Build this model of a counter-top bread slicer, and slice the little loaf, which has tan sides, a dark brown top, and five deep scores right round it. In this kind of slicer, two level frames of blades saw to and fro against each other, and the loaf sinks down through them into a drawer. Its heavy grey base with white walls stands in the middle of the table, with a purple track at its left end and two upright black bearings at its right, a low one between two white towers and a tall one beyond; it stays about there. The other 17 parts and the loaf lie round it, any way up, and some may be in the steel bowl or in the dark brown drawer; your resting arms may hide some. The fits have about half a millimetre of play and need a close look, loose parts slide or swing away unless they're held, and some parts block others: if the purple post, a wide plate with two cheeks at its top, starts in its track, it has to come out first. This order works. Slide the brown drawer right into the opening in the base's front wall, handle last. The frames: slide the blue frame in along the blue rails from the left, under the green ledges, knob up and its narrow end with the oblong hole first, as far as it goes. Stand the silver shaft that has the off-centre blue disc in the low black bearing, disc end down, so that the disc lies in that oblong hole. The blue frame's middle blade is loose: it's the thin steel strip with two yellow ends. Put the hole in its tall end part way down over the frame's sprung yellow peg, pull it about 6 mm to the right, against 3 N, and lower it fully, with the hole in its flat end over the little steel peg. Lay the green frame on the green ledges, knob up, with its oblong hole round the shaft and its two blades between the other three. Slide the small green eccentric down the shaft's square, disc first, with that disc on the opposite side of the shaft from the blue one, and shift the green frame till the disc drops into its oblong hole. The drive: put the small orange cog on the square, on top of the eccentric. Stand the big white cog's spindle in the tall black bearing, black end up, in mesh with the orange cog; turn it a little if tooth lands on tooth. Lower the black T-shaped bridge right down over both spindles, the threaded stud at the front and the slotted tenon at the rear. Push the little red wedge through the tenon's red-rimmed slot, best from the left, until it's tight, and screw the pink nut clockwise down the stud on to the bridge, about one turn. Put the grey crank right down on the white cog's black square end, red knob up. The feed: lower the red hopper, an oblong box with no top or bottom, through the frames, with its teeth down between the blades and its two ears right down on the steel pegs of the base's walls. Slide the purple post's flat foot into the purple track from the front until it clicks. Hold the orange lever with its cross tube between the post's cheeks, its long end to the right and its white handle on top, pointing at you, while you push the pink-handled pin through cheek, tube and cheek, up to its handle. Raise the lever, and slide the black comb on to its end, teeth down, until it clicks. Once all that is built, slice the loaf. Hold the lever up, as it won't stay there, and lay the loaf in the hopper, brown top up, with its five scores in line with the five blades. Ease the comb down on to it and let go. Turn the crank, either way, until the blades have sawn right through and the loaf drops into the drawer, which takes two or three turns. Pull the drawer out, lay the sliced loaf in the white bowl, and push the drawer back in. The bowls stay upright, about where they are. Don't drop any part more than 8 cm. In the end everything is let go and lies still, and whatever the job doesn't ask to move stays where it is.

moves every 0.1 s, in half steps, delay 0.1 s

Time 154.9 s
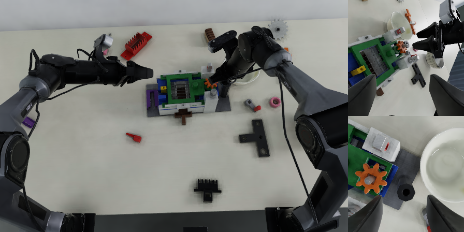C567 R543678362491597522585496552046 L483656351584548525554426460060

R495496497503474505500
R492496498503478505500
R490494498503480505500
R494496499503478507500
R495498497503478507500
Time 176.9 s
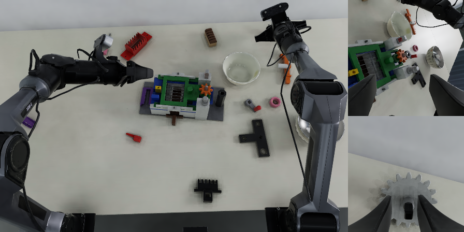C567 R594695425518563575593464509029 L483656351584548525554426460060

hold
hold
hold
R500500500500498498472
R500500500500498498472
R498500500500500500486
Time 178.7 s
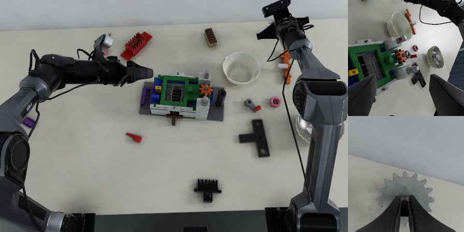C567 R594691424517565574592463511009 L483656351584548525554426460060

R501480504
R501480504
R502486502
R502492502
hold
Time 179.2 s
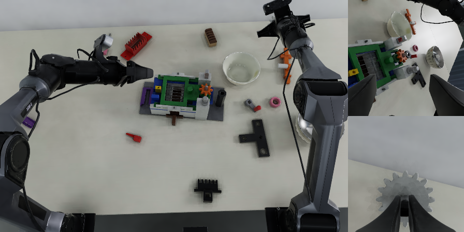C567 R594689425517564575593464510009 L483656351584548525554426460060

hold
hold
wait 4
R464486457487498501493
R430470417473496502493
R404456387465492502493
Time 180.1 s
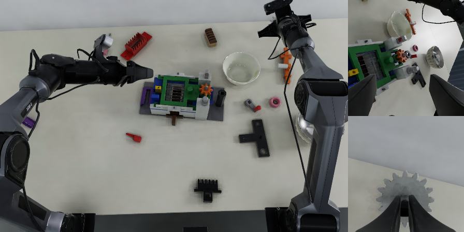C567 R594687422518566573593464510009 L483656351584548525554426460060

R383450378462488504493
R383458372463486508493
R388464367461486508493
R390474365461486510493
R391478361461486512493
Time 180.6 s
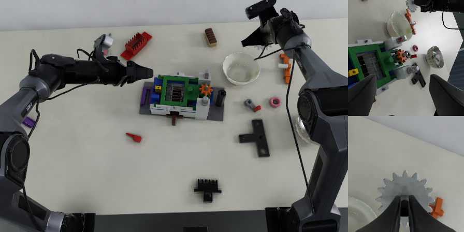C567 R571675398509582556593473525009 L483656351584548525554426460060

R392484359460484514493
R390486359460484516493
R388488357459484518493
R388488357459484518493
R407500375464486515493
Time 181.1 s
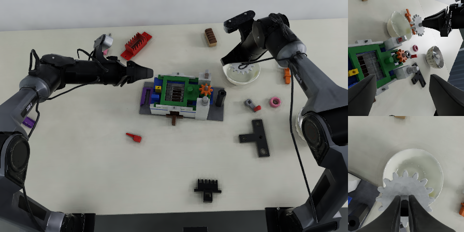C567 R550669371495594534592490539009 L483656351584548525554426460060

R425510395469488512493
R455516435480492506493
R481514463487496501493
R494512482494498501493
R499510487
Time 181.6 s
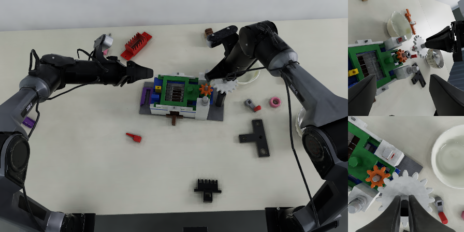C567 R538668357487597520589502545009 L483656351584548525554426460060

R499510487
R498508489
R500506492
R499504494
R499502496
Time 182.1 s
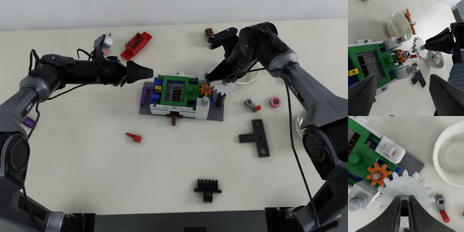C567 R538669356487597519589503545009 L483656351584548525554426460060

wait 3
R498506500
R497512497
R497518497500498498493
R496520501
R495512505
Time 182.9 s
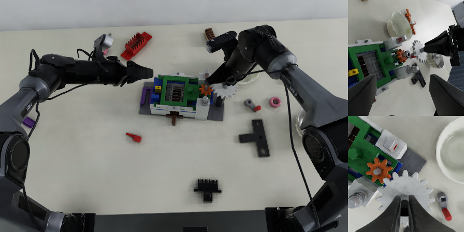C567 R538671354488598517589503546009 L483656351584548525554426460060

R498508508
R498512508
R500518508
R500524508
R498528510
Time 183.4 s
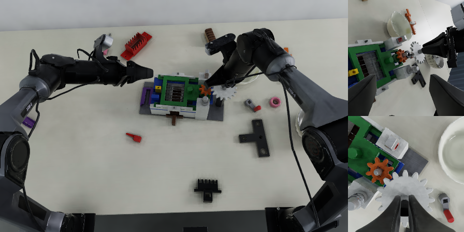C567 R538673354488598517589503546009 L483656351584548525554426460060

R498528510
R498532508
R501534506
R501540504
R500540502
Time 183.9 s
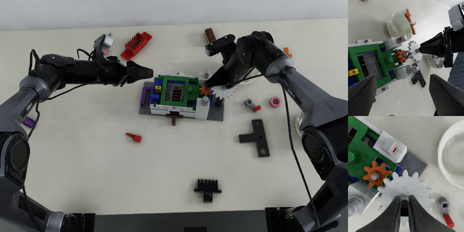C567 R538675355487597520589502546009 L483656351584548525554426460060

R498532502
R498522502
R498516500
R498514500
R498514500
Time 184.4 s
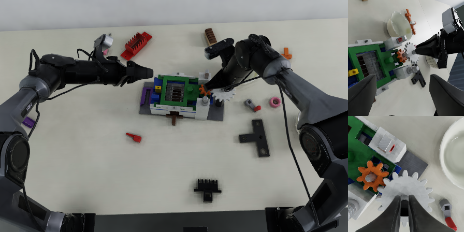C567 R538678355488597519589502546009 L483656351584548525554426460060

R498512500
R498508500
hold
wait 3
R500500500500500500516
R500498500500500500516
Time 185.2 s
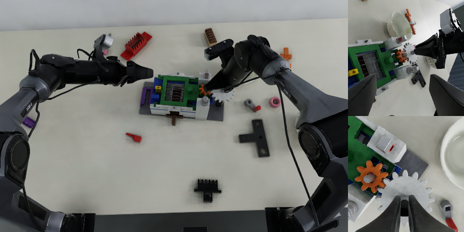C567 R538679355488597519589502546010 L483656351584548525554426460060

R500496500500500500512
R501492504
R503480503
R506470501
R511448496
R514426493
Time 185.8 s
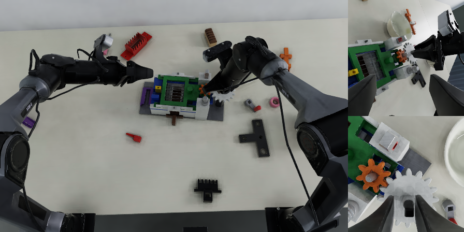C567 R537680354488598518588502547023 L483656351584548525554426460060

R511432496
R508452500
R547502471500516498512
R587540441497532495512
R620568422497544493522
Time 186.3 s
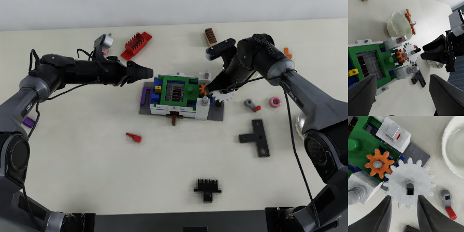C567 R540676349489598516589503545031 L483656351584548525554426460060

R630578422501550494516
R631578424506550493508
R629578426508550493500
R587546458510534494500
R545514489509518496500
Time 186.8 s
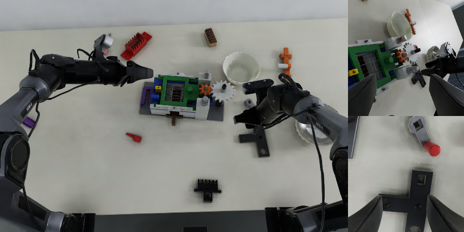C567 R565695329499599513599499514050 L483656351584548525554426460060

R518490512511506498500
R511484515508504500500
R510486510506504499500
R510488508
R508490508
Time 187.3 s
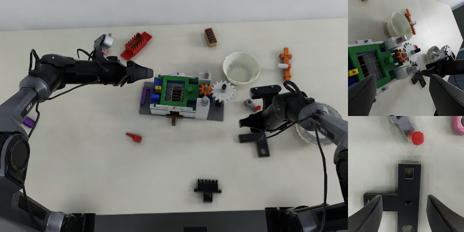C567 R568696329500599516600498509050 L483656351584548525554426460060

R505492505
R501496504
R501498504
R500498502
hold
R501518504500500502500
R503534507499500504500
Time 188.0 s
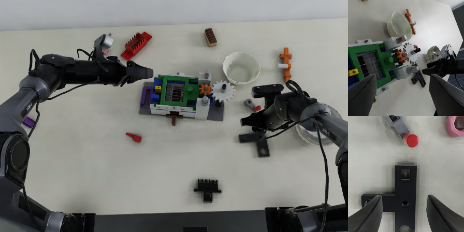C567 R569695329501598517600498508050 L483656351584548525554426460060

R503538507
R500540502
R498538498
R499536496
R499534494
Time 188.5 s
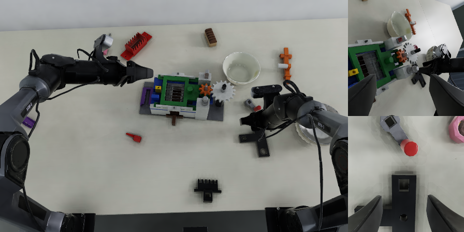C567 R570700332500598519600499508050 L483656351584548525554426460060

R499530494
R499524494
R499524494
R498526491
R498526491
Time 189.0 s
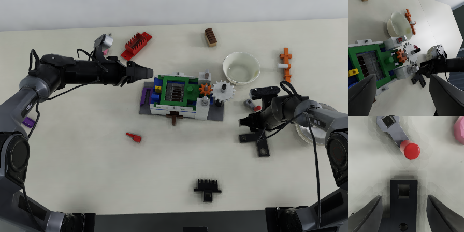C567 R569704333500598519600499508050 L483656351584548525554426460060

R498520491
R498516489
R498512489
R498512489
R498512489
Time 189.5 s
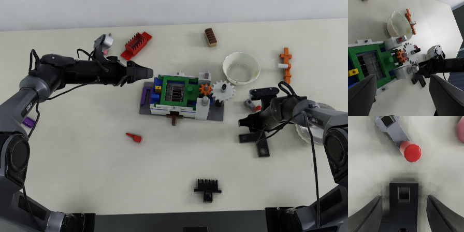C567 R569705333500598519600499508050 L483656351584548525554426460060

R498512489
R500508490
R499506494
hold
hold
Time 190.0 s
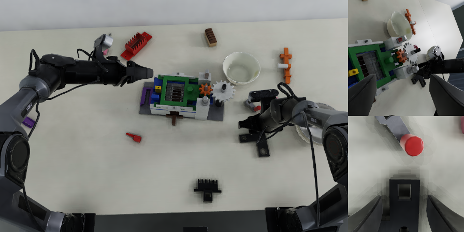C567 R569707332499599517600499508050 L483656351584548525554426460060

hold
hold
R500500500500500502460
R500500500500500502460
R500500500500500502465
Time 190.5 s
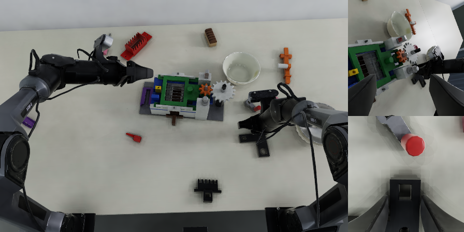C567 R569707332499599517600500508034 L483656351584548525554426460060

R502500500500502500470
R502500500500502500470
R502500500500502500470
R500492500
R500482500
R500464500
R500446500
R500454502
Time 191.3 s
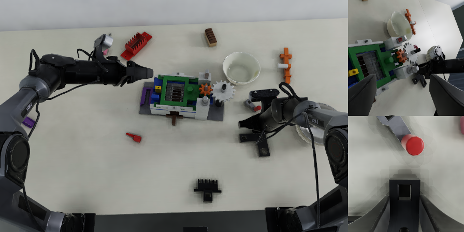C567 R569705331498599517600500508032 L483656351584548525554426460060

R501470504
R501482504
R500486508
R500486508
R500486508
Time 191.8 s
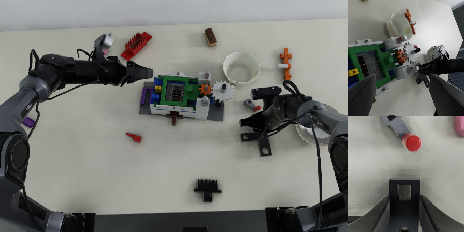C567 R569701331498599516600500507032 L483656351584548525554426460060

R501490506
R502494502
hold
hold
hold
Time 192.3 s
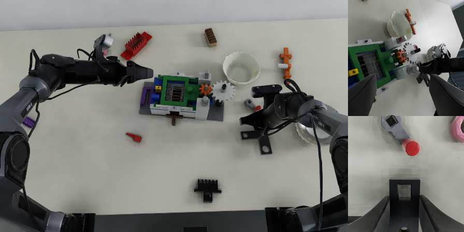C567 R569700332498598517600500507032 L483656351584548525554426460060

hold
R469460501496520520490 L512474484523514509500
R440418503491540541490 L524450466545528520500
R416388502487556559490 L533428454563540528500
R404380499483560568490 L533416452573544530500
R402380497480558571490 L533416454575542531493
R402380497480554573490 L530418455575542531493
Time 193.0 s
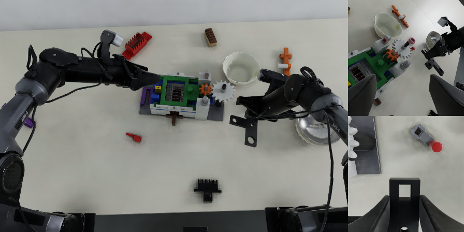C567 R558682333475595516593528478032 L488645344582552522550451429059

R404378499480552573490 L530418455576540529490
R403376501479552575490 L528418455576540529493
R405374502477550575490 L530418455576540527500
R407372504477548577490 L528418457576540525500
R410370507477546579490 L528418457577538523500
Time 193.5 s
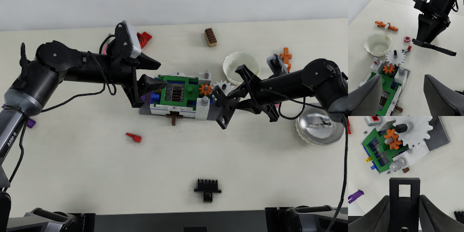C567 R539658333438576521555560442032 L496629334579556523526502404047

R412368507476544581490 L528418457577538523500
R413368505474542580490 L528416457577538521500
R415368504472540582490 L527416459579538522500
R444414504480528555490 L516440475554524514500
R472458506487518530490 L506464489531510507500
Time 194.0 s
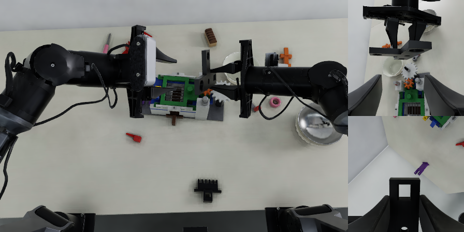C567 R522632333415541533501564423032 L503614325578556527493551415047

R490492506494508511490 L500482500512500501500
R497502503497504505490 L499488504507498497500
R498502502 L497486503505498497500
R496502501 L497486503505498497500
R498502502 L498488502
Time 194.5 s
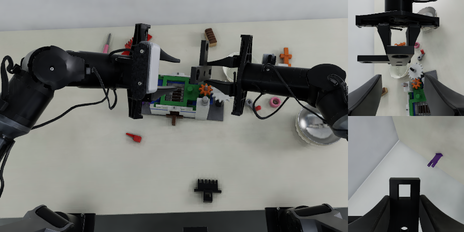C567 R520629334414536536492561421032 L504612324578556529489558419047

L498490502
L500494502
hold
hold
hold
